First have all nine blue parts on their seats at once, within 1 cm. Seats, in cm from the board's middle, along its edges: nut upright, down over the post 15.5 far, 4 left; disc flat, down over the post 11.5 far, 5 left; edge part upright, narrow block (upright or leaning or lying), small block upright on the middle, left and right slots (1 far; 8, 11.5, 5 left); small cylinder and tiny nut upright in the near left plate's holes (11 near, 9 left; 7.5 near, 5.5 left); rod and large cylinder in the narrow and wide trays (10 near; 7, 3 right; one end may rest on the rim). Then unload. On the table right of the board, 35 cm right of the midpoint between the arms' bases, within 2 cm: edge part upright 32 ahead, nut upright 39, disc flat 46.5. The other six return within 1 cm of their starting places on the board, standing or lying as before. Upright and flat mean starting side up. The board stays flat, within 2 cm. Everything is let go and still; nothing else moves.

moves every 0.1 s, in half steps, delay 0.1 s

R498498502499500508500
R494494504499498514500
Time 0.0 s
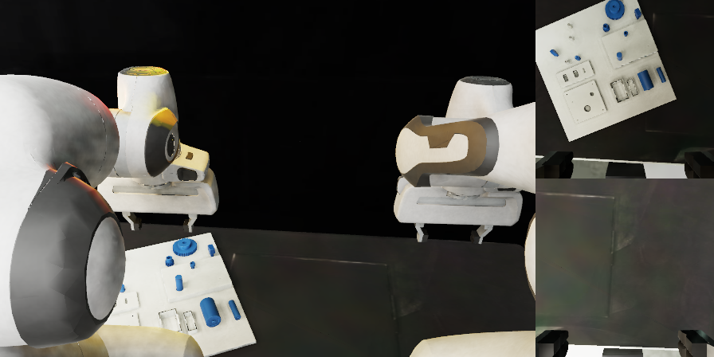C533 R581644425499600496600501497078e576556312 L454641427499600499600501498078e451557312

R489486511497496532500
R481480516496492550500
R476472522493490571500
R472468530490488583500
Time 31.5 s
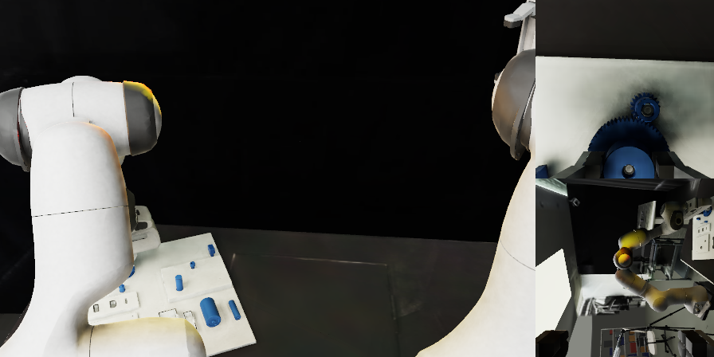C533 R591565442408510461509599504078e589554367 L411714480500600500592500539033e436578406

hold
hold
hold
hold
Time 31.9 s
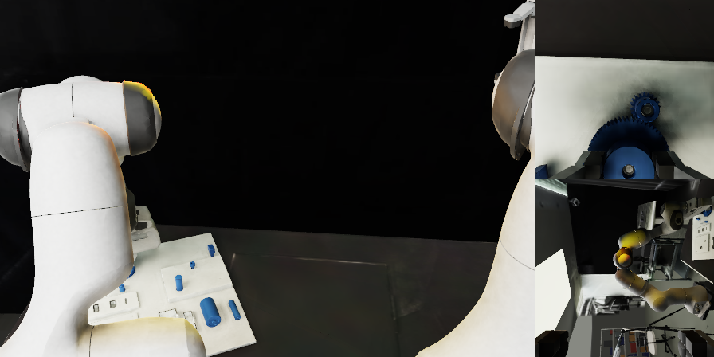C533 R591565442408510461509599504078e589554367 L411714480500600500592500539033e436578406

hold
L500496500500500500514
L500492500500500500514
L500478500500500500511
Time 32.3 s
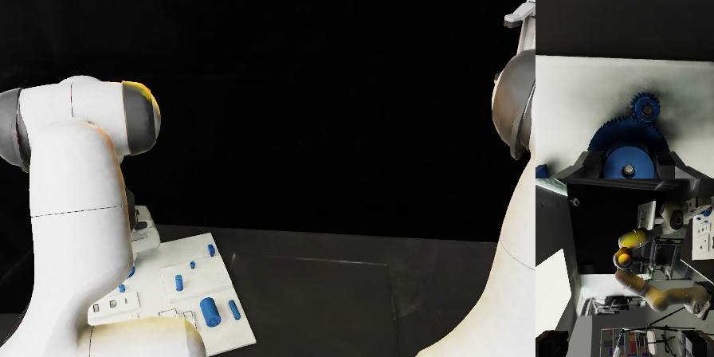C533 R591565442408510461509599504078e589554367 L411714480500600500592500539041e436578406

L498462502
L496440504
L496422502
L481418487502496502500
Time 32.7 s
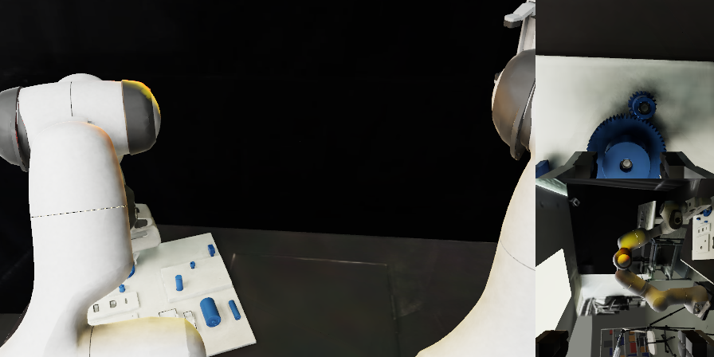C533 R591565442408510461509599504078e589554367 L411712480501600499592500539044e436577405

L466424473502492502500
L439448445502484502500
L420472422502478502500
L426498422502480502500
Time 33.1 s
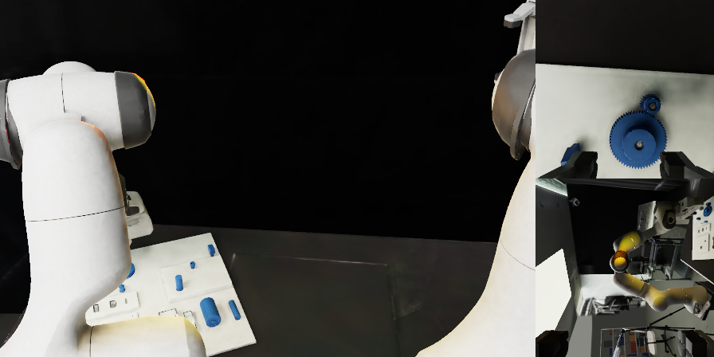C533 R591565442408510461509599504078e589554367 L406704478501600499590499543044e435573401

L441514434504484502500
L469510460506492502500
L488502481506498502500
L498494496506500502500
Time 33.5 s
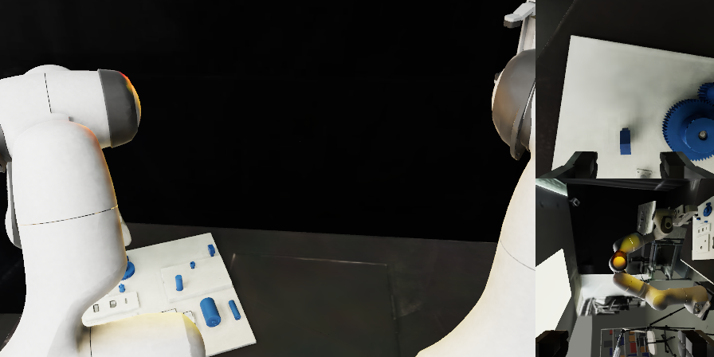C533 R591565442408510461509599504078e589554367 L397706469501600497586500551044e432571398

L500492500506502504500
L500492502506502504500
L500492502506502504500
L500492498
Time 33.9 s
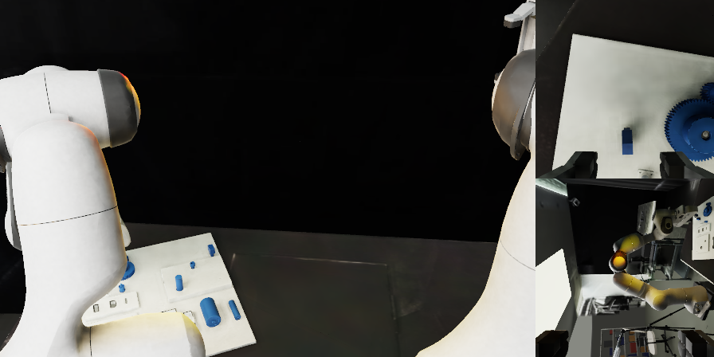C533 R591565442408510461509599504078e589554367 L397706469501600498586500551044e432571398

L500492496
L500492494
L500492494
L500492496
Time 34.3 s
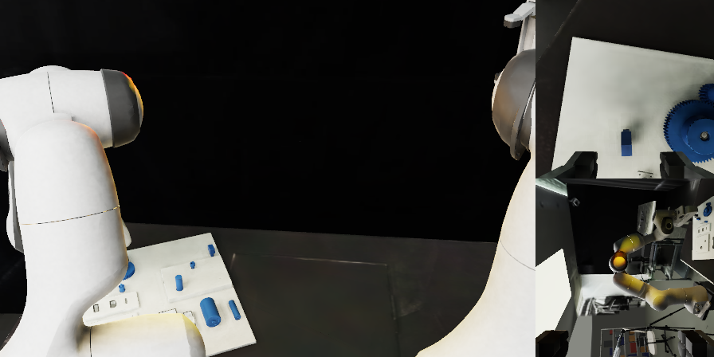C533 R591565442408510461509599504078e589554367 L397706469500600500586500550044e433571398

L500494498
hold
hold
hold
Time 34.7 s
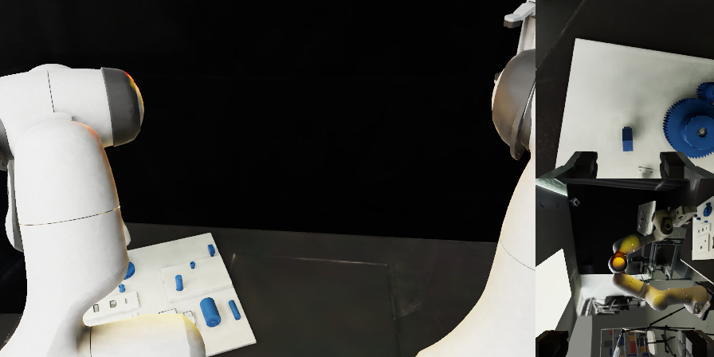C533 R591565442408510461509599504078e589554367 L397705469500600500587500550044e433570397

hold
L500514500500498498500
L500526502500494498500
L500536502500492500500
L498546504500492500500
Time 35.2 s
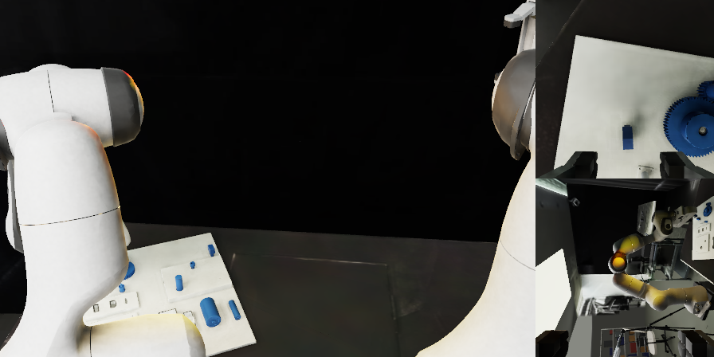C533 R591565442408510461509599504078e589554367 L397705468500600500586500551044e433571398

L498550506500490500500
L499550508500490500500
L497544510500490500500
L497536514500492502500
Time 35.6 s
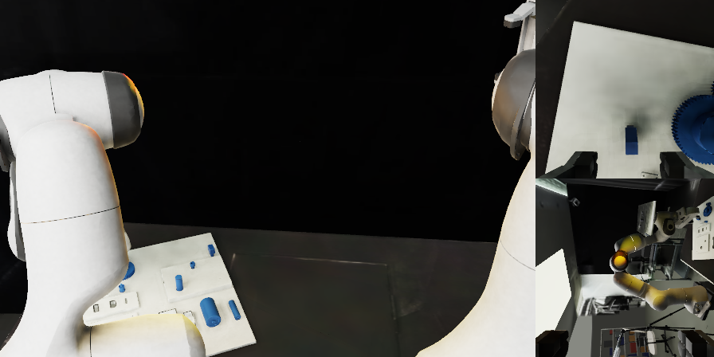C533 R591565442408510461509599504078e589554367 L397710467501600500585499553044e432572399

L497528516500492502500
L497520518500492500500
L497518518500492500500
L498516520500494500500
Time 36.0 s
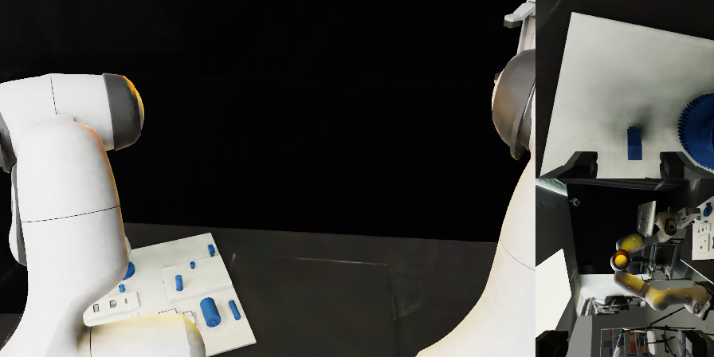C533 R591565442408510461509599504078e589554367 L397711466501600500584500554044e432574401

L497516518500494500500
L499516516
L501514512
L503510508
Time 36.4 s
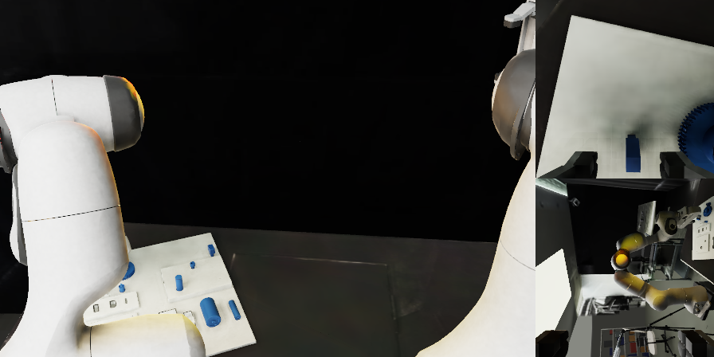C533 R591565442408510461509599504078e589554367 L397713468500600500583500556044e432575402

L500504504
hold
L498494498
L498494496
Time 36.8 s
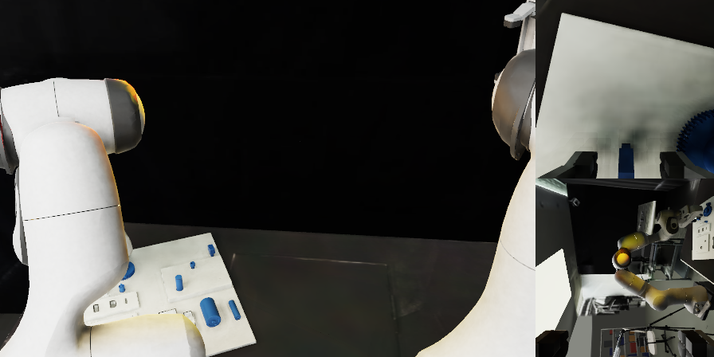C533 R591565442408510461509599504078e589554367 L397714469501600500583500556044e431576403

L498494496
L498494496
L498494496
L500494496
L500494496
L502494496
L502494496
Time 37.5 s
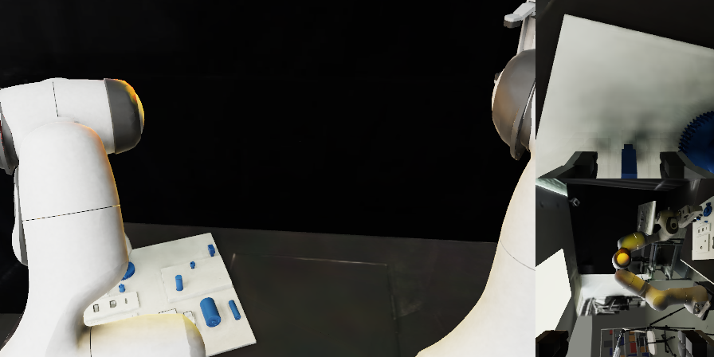C533 R591565442408510461509599504078e589554367 L397714469500600500583500556044e431576403

L504496496
L504496496
L504498496
L504500494
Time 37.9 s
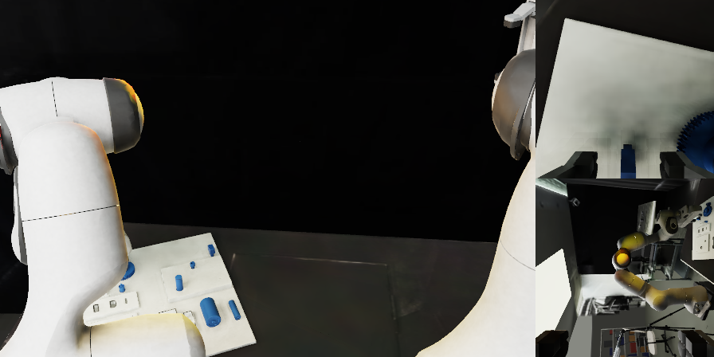C533 R591565442408510461509599504078e589554367 L397714470500600500583500556044e431576403

L502500494
L502500496
hold
hold
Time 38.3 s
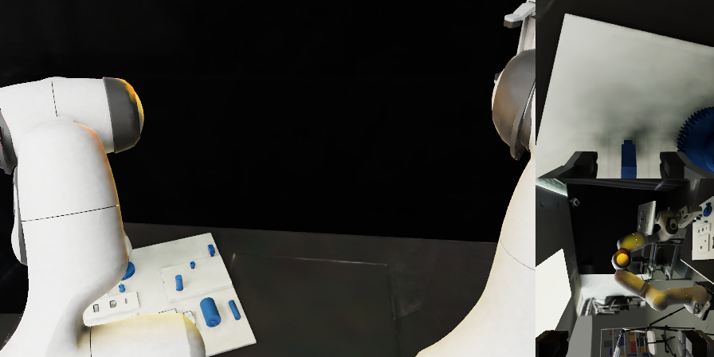C533 R591565442408510461509599504078e589554367 L397714469501600500583500556044e431576402

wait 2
L498500500500500500492
L498500500500500500492
L500500500500500500484
L500500502500500500484
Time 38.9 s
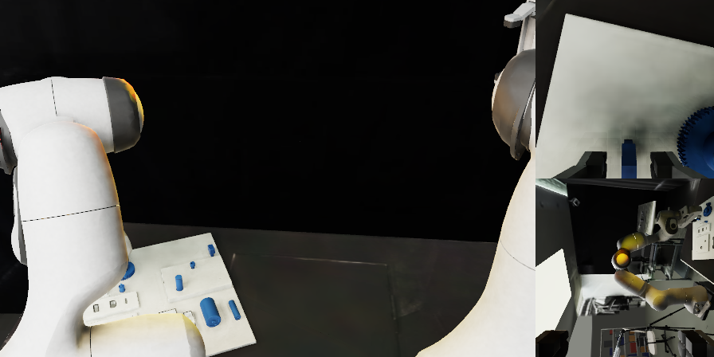C533 R591565442408510461509599504078e589554367 L397713469501600500583500556030e431576402

L500500502500500500484
L500500502500500500492
L500500502500500500491
L500500502500500500493
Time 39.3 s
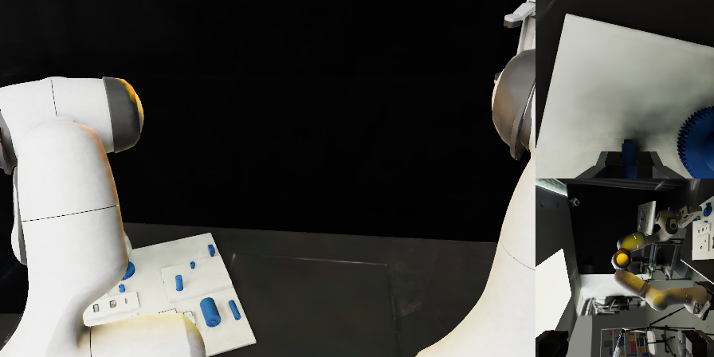C533 R591565442408510461509599504078e589554367 L397713469501600500583500556009e431575402

L500500502500500500495
L500500502500500500495
L500480502
L500460502
L504438494
L507422483500504500491
L521418438498518500491
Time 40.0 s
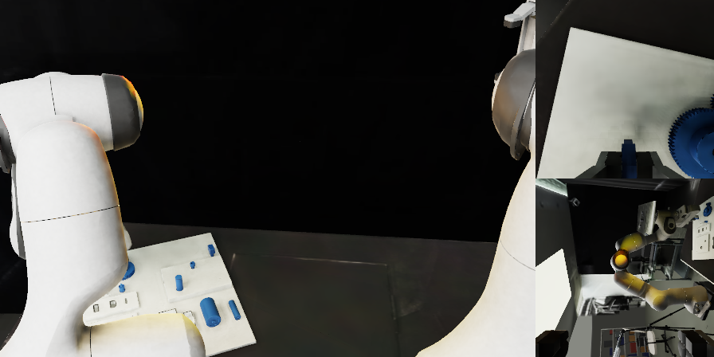C533 R591565442408510461509599504078e589554367 L397709470501600501583499555009e432573399

L534422397498532500491
L542472374498538500491
L542520368498538500491
L532554399500528500491
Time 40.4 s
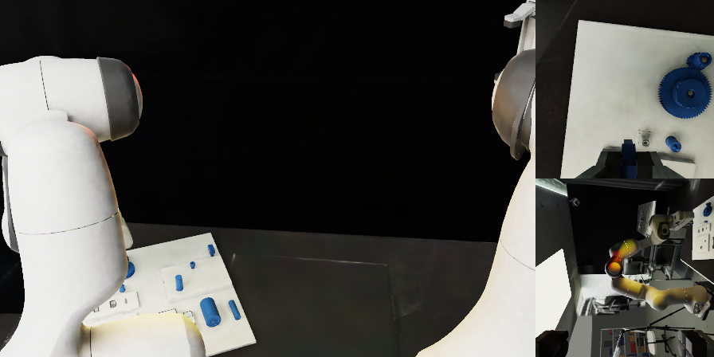C533 R591565442408510461509599504078e589554367 L402700459500600499589500545009e435565390

L521574434502518500491
L510556471502512500491
L500538494502508500491
L492524505502506500491
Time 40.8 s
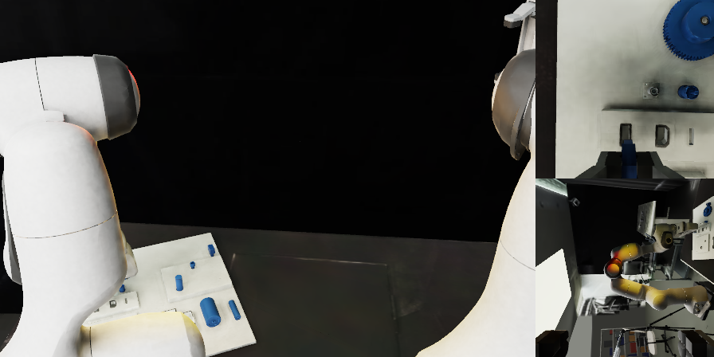C533 R591565442408510461509599504078e589554367 L406707448500600499593500538009e435563389

L491516509
L491514509
L491514509
L490514507
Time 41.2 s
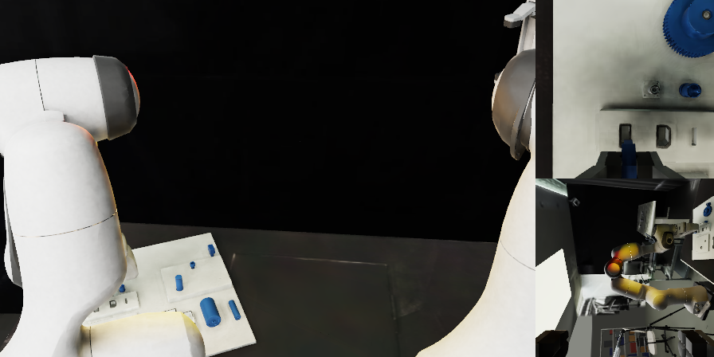C533 R591565442408510461509599504078e589554367 L406707447500600499593500537009e434564389

L494514506
L496510506
L500506506
hold
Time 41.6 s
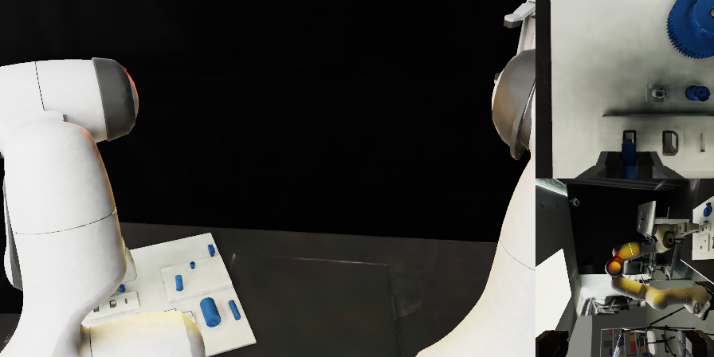C533 R591565442408510461509599504078e589554367 L405709448500600500594500535009e434565391

hold
L502496498
L500496498
L502496498
L502496498
L502496498
L502496498
L502496498
L502496498
L502500498e502498498
L502506498502500502491e498502502
L502508498e496504504
L502510496e496504504
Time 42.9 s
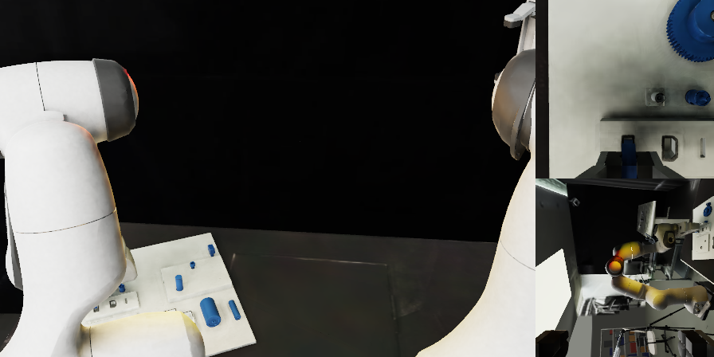C533 R591565442408510461509599504078e589554367 L405710449500600500593500536009e433566392

L502510494
L502510496
L502510496
L502510496
L502508496
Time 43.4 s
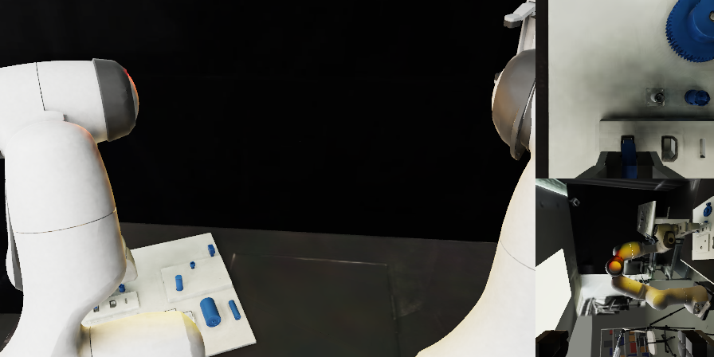C533 R591565442408510461509599504078e589554367 L405710449500600501593500536009e433566392

L500508498
L498504498
hold
hold
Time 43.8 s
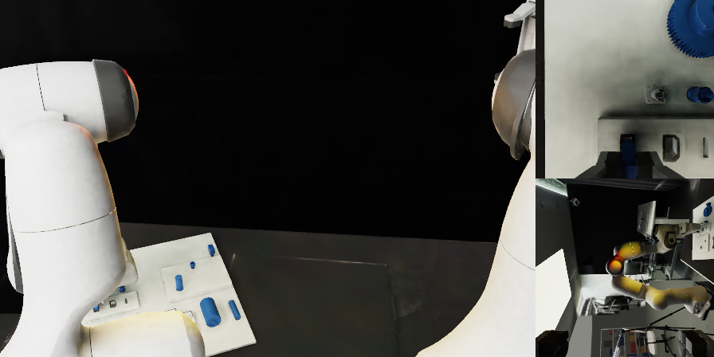C533 R591565442408510461509599504078e589554367 L405711448500600501593500536009e433566392

hold
hold
hold
hold
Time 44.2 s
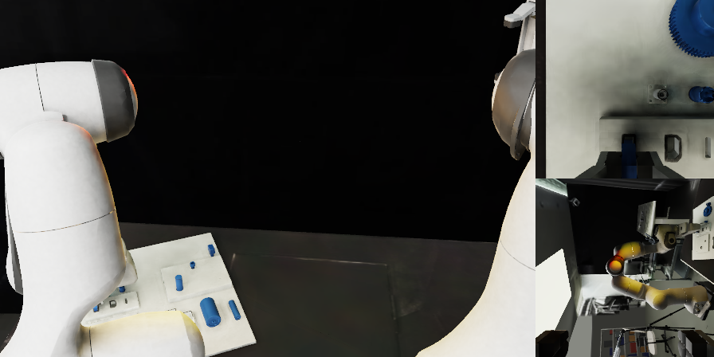C533 R591565442408510461509599504078e589554367 L405711448500600501593500535009e433566392

hold
hold
hold
hold
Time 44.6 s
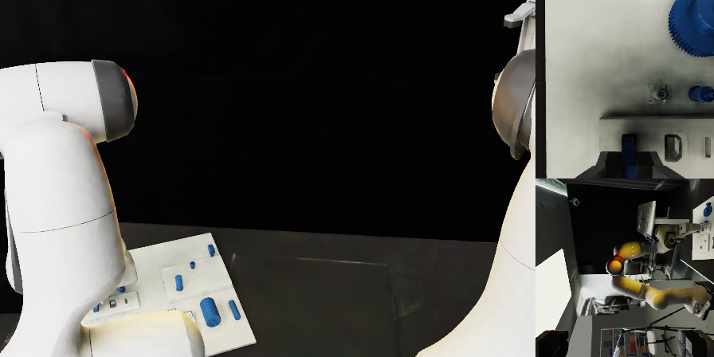C533 R591565442408510461509599504078e589554367 L405711448500600501594500535009e433566392

hold
hold
hold
hold
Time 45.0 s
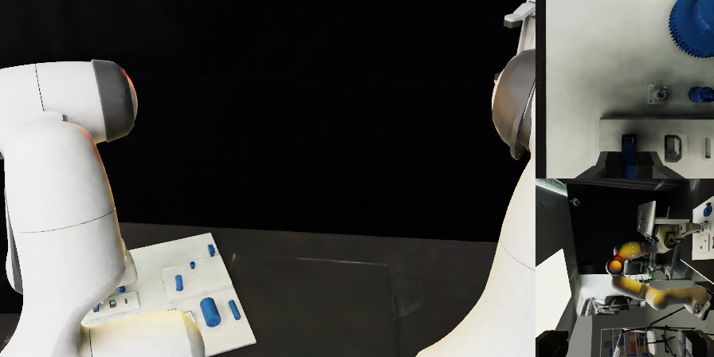C533 R591565442408510461509599504078e589554367 L405711448500600501593500536009e433567392

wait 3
L502500500
L502502500
L502504500
L502506500
L502506500
L502508500
L500510500
L500512500
L500516500
L500518500
L500522500
L500522502
L500522502
L500518502
L500516500
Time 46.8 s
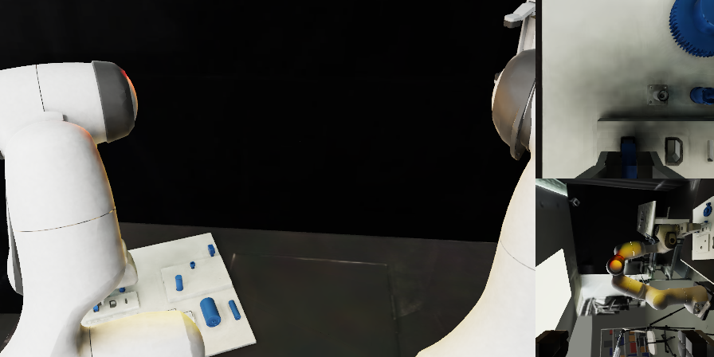C533 R591565442408510461509599504078e589554367 L405712448500600501593500536009e433567393

L500514500
L500514500
L500512500
L500510500
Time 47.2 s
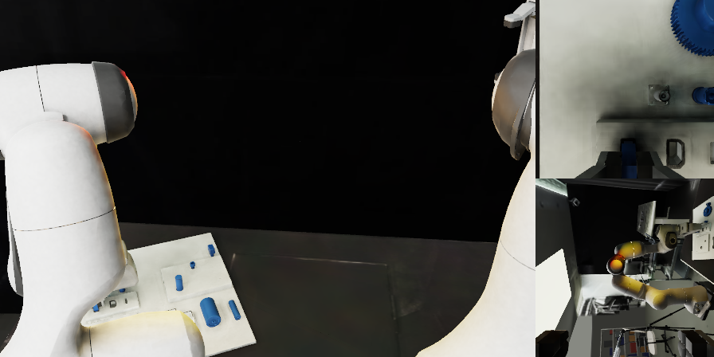C533 R591565442408510461509599504078e589554367 L405713448500600501593500536009e432568394

L500506500
hold
hold
L500498500502500500514
L500496500502500500514
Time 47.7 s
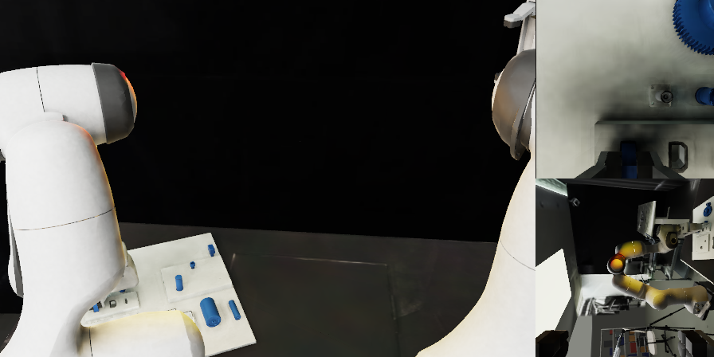C533 R591565442408510461509599504078e589554367 L405714448500600501593500536009e432568394

L500478500502500500513
L500460500
L500432500
L500408500
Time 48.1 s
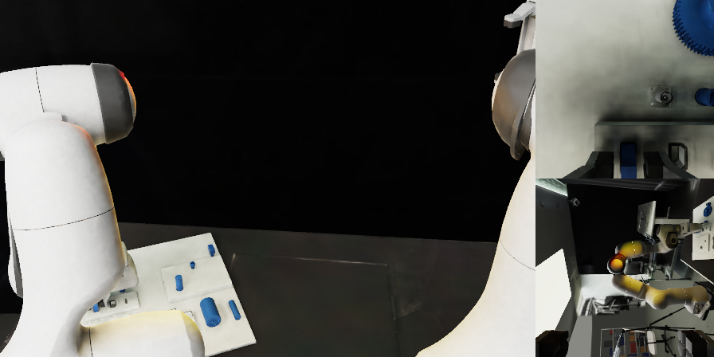C533 R591565442408510461509599504078e589554367 L405713449500600502593500536021e432568394

L513412515
L526426528
L548456552496500500500
L564482575
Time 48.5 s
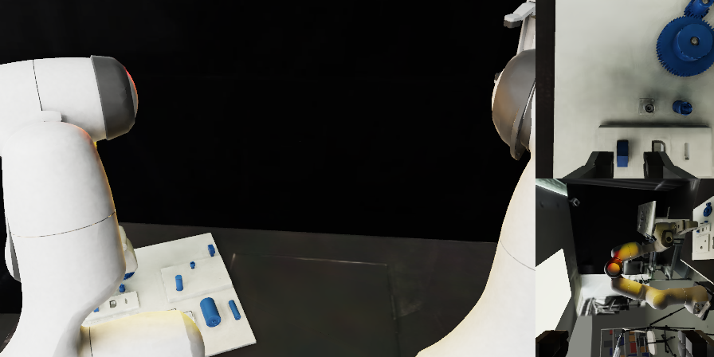C533 R591565442408510461509599504078e589554367 L406705453500600503593499536021e434564390

L562504575494502500500
L549520566
L525522540
L508514519
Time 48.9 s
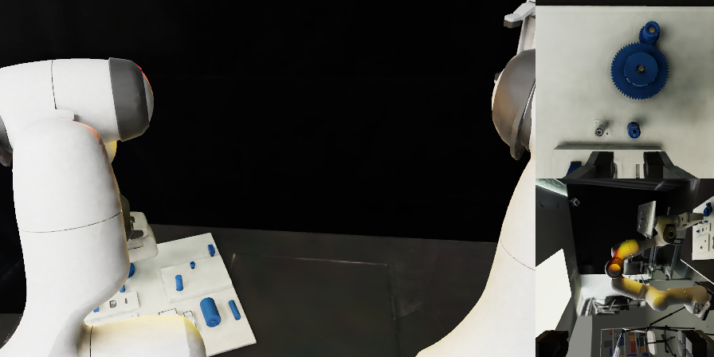C533 R591565442408510461509599504078e589554367 L415705463500600502593499536021e438566393

L499502508
L496492502
L498486500
L498486500
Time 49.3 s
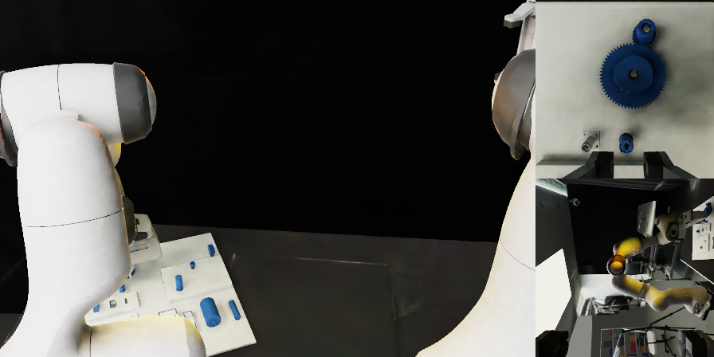C533 R591565442408510461509599504078e589554367 L416708465500600501593499536021e438568396

L498486498
L498488498
L500488496
L504490496
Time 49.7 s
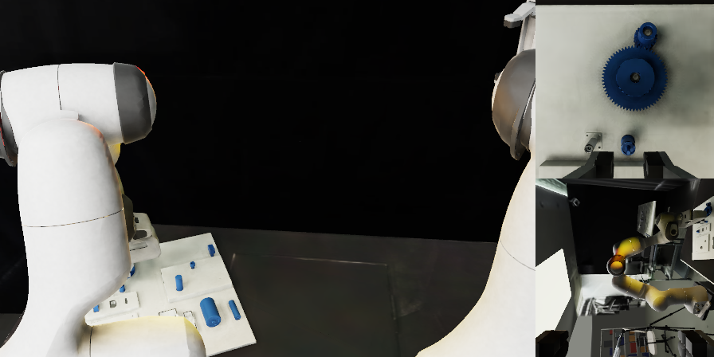C533 R591565442408510461509599504078e589554367 L415707465500600500593500536021e438568396

L504492496
L504494496
L502498494
L502500494
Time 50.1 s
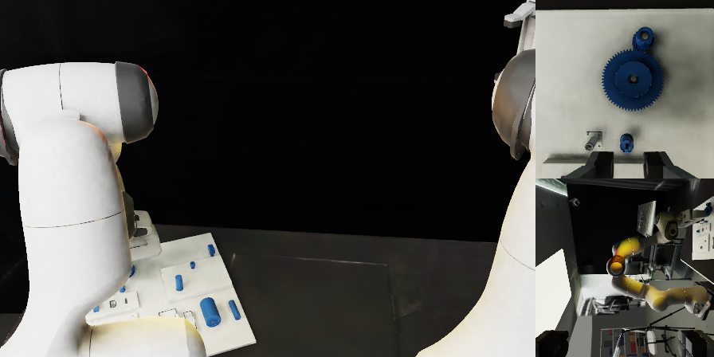C533 R591565442408510461509599504078e589554367 L415706465500600500593500535021e439567395

L502502494
L502502496
L500500498
hold
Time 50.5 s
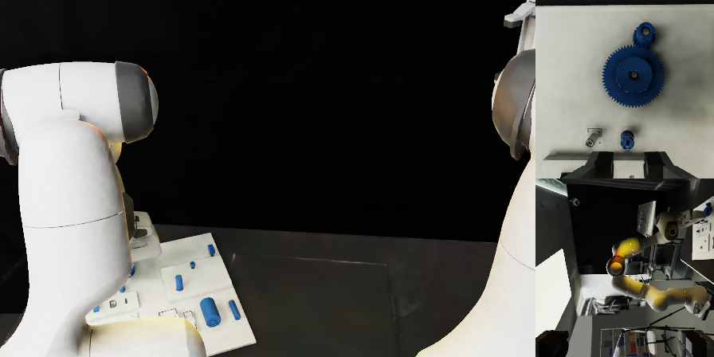C533 R591565442408510461509599504078e589554367 L415706464500600500593500536021e439567395

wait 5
L500514500
L498526500
L498538500
L498548502
L498552506
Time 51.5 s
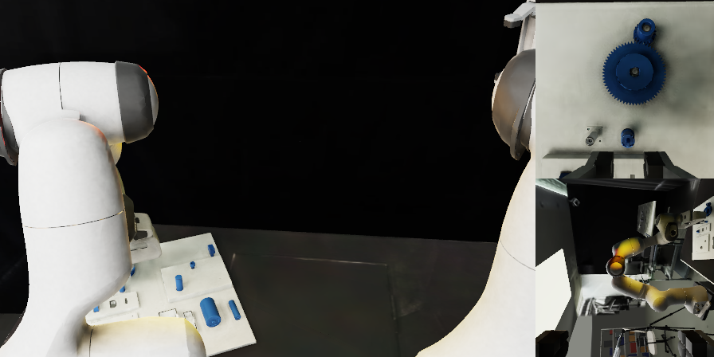C533 R591565442408510461509599504078e589554367 L416707464500600500593500536021e439568396

L499554508
L497548510
L497540514
L497532516
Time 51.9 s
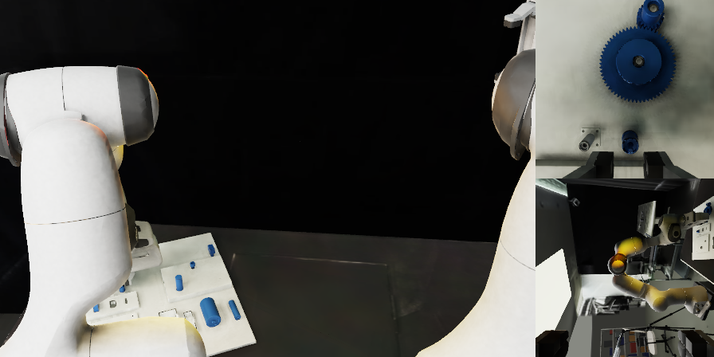C533 R591565442408510461509599504078e589554367 L416712462499600500593501536021e438570398

L497524518
L497520518
L497520518
L497520518
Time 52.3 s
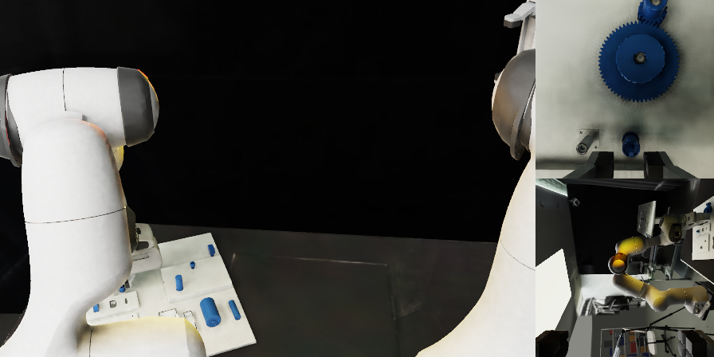C533 R591565442408510461509599504078e589554367 L416713462499600500593501536021e438571399

L497520516
L499516512
L501510508
L500504502
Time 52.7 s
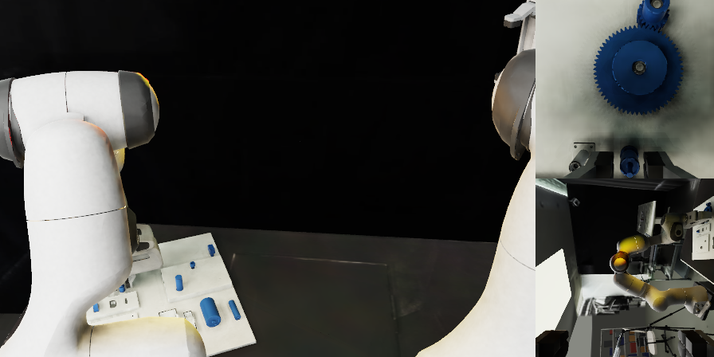C533 R591565442408510461509599504078e589554367 L415715464499600500594501535021e437573401

hold
L500494498
L500492496
L502492498
